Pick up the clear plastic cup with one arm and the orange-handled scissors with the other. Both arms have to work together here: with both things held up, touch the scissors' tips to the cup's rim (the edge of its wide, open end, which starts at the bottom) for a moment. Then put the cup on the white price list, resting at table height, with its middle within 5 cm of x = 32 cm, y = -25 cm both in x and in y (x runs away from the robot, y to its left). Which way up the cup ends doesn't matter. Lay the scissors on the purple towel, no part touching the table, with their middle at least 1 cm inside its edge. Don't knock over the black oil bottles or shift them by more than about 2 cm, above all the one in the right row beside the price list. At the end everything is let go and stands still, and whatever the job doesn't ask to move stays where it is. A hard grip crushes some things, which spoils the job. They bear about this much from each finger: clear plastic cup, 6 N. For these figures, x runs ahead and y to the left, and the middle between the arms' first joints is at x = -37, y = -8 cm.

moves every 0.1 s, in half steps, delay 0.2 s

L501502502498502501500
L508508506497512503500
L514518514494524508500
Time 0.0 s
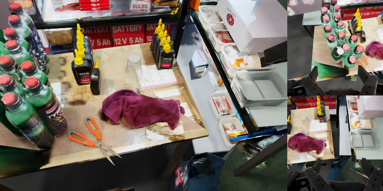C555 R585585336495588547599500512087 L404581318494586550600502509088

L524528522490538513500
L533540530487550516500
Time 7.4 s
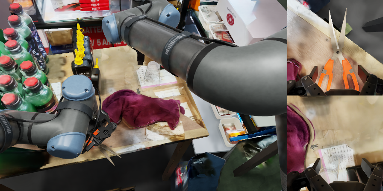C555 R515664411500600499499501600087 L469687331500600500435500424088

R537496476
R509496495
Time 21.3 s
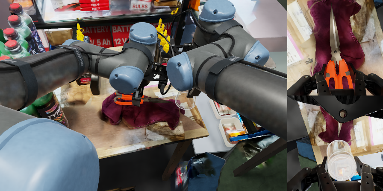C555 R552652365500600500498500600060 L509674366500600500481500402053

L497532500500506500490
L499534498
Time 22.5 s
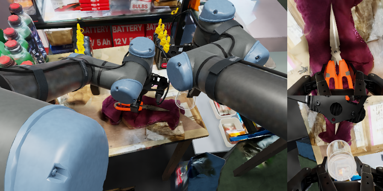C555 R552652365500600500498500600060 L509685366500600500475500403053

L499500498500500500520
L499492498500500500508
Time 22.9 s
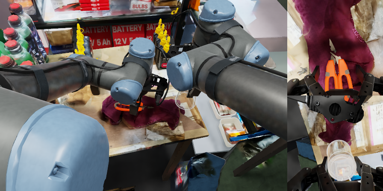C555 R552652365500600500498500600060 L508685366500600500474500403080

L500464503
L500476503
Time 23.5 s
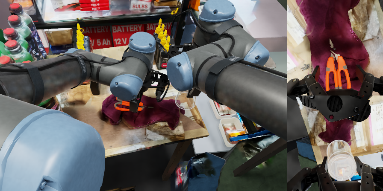C555 R552652365500600500498500600060 L508679366500600500474500403081

L500496500
hold
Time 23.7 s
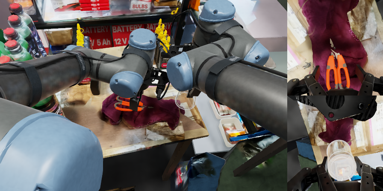C555 R552652365500600500498500600060 L508678366500600500474500403081

hold
hold
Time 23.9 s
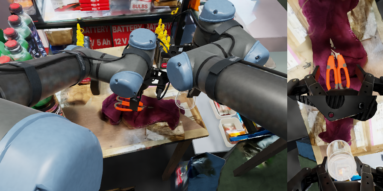C555 R552652365500600500498500600060 L508677366500600500474500403081

hold
L492488491
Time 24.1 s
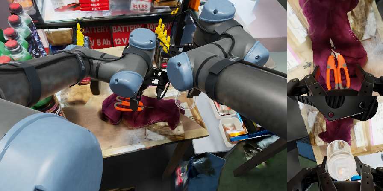C555 R552652365500600500498500600060 L508677366500600500474500403081

L475462461500494500500
L450428419500490500500
L430408376500484500500
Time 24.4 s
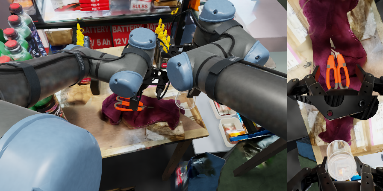C555 R552652365500600500498500600060 L507675364500600500474500403081

L419404351500484500500
L417416337500482500500
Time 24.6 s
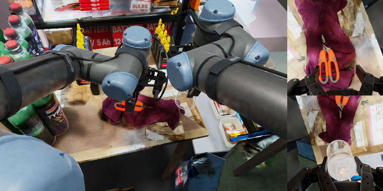C555 R552652365500600500498500600060 L501666354500600500479500402080

L425438343500484500500
L442462366500486500500
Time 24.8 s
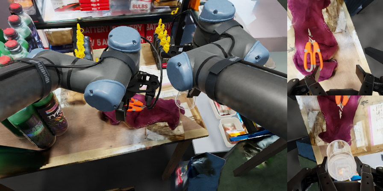C555 R552652365500600500498500600060 L494658340500600500484500401080

L462482412499490498500
L484494459
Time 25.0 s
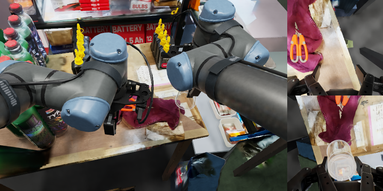C555 R552652365500600500498500600060 L488654326500600500489500401080

L497500490
hold
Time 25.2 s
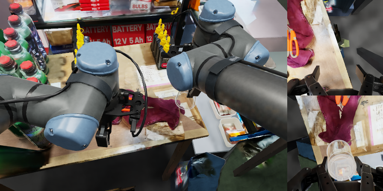C555 R552652365500600500498500600060 L485652322500600500491500400080

hold
hold
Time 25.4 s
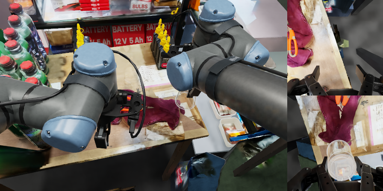C555 R552652365500600500498500600060 L485652321500600500492500400080

R492502512
R469508547500498500500
R439518596500494500500
R414536633500492500500
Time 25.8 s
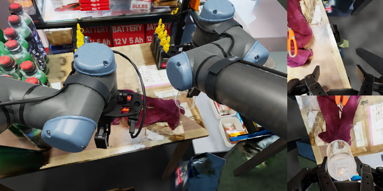C555 R551652367500600500498500600060 L486653321500600500492500400080

R401554652500490500500
R396572653500492500500
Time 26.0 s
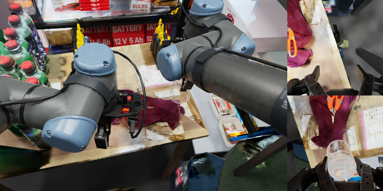C555 R544654379500600500496500600060 L486653321501600500492500400080

R403580637500492500500
R421576608500494500500
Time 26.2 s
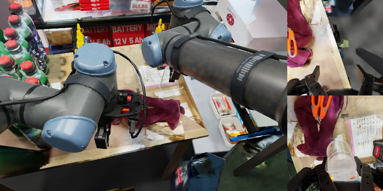C555 R534660393500600500493500600060 L486653321501600500492500400080

R449554569
R476526533
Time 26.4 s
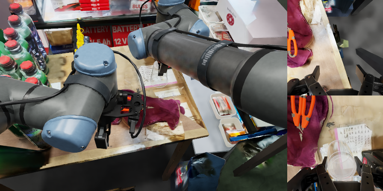C555 R526668404500600500491500600060 L486653321501600500492500400080

R494506508
hold
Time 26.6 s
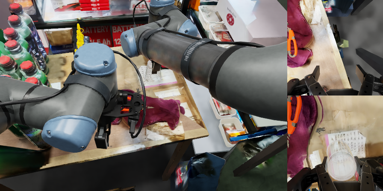C555 R524671408500600500490500600060 L486653321501600500492500400080

hold
hold
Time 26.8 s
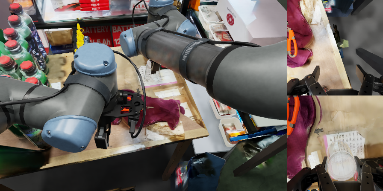C555 R524671408500600500490500600060 L486653321501600500492500400080

R497502500
R499504498
R499506498
R500508500
R500508500
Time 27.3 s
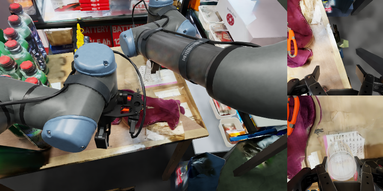C555 R523671408500600500490500600060 L486653321501600500492500400080

R500506500
R500504500500498500516
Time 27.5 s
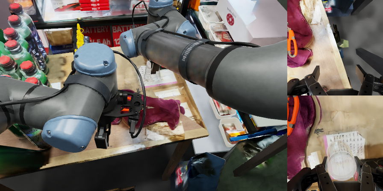C555 R523672408500600500490500600060 L486653321501600500492500400080

R500502500500498500516
R500502500500498500515
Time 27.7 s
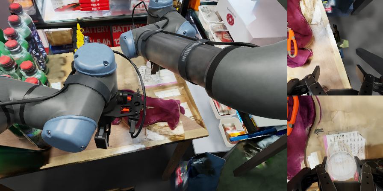C555 R523672408500600500490500600060 L486653321501600500492500400080

hold
hold
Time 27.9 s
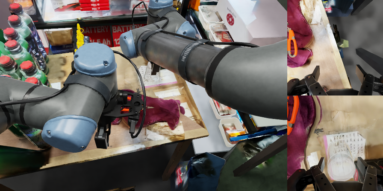C555 R523672408500600500489500599076 L486653321501600500492500400080

hold
hold
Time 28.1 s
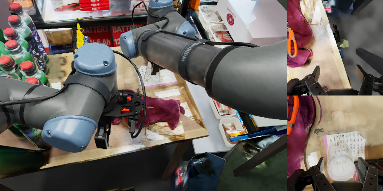C555 R523673408500600500489500599075 L486653321501600500492500400080

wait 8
R498462504
R497382505
R498302504
R500308497
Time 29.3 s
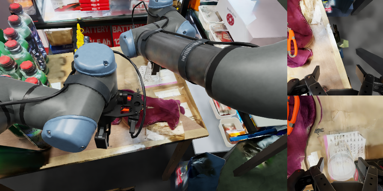C555 R523667408500600499489501599075 L486653321501600500492500400080

R502392496
R500466497
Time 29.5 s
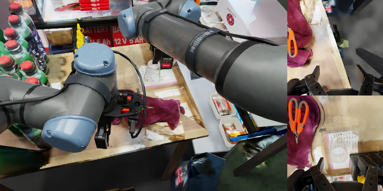C555 R523647408500600500489500599075 L486653321501600500492500400080

R498494501
R498494501
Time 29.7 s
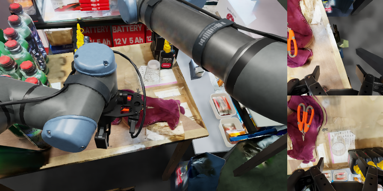C555 R523643408500600500489500599075 L486653321501600500492500400080

R498494501
R500496500
hold
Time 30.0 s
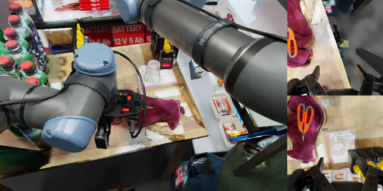C555 R523643408500600500489500599075 L486653321501600500492500400080

hold
hold
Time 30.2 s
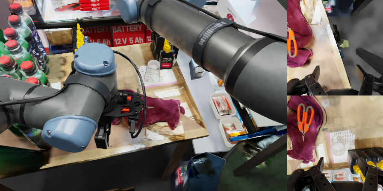C555 R523643408500600500489500599075 L486653321501600500492500400080

hold
hold
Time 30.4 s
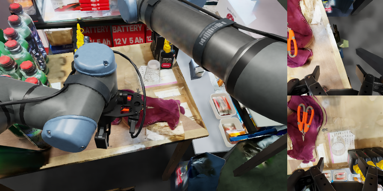C555 R523643408500600500489500599075 L486653321501600500492500400080

hold
hold
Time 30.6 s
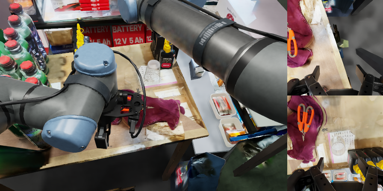C555 R523643408500600500489500599075 L486653321501600500492500400080

hold
hold
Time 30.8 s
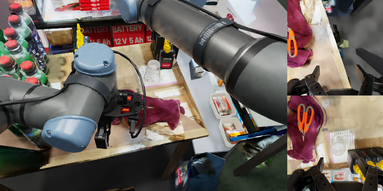C555 R523643408500600500489500599075 L486653321501600500492500400080

hold
hold
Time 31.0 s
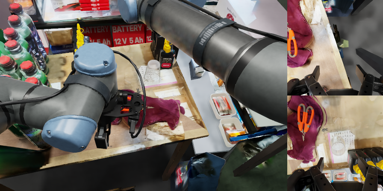C555 R523643408500600500489500599075 L486653321501600500492500400080

hold
hold
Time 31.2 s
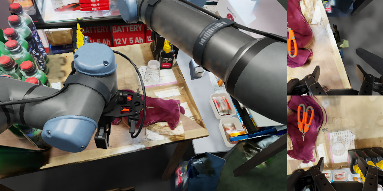C555 R523643408500600500489500599075 L486653321501600500492500400080

hold
hold
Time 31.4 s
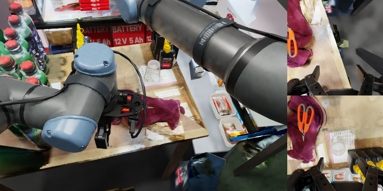C555 R523643408500600500489500599075 L486653321501600500492500400080

done
